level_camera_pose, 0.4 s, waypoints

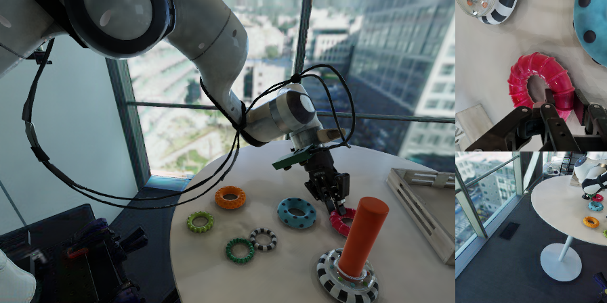R 279 409 443, 31 77 -57, -36 64 67, 26. Camera 432, 0 47 88, 100 0 0
R570602361531577443464564567026

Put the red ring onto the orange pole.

R565568355531571437468570563000
